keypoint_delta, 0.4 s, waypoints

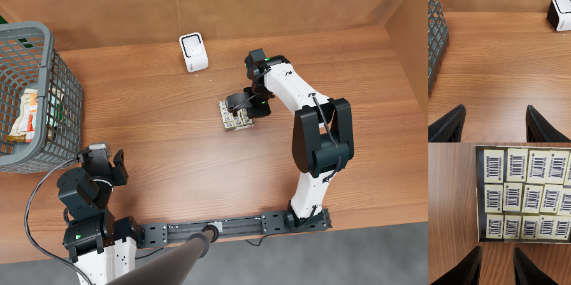R 116 752 358, -11 99 -2, -20 0 98, 27. L -296 641 179, -9 50 86, 99 1 10, 51. Camera 824, -1 95 32, 100 1 0

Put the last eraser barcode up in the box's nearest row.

R470471521525500479516501523 L499501500507497501498498500
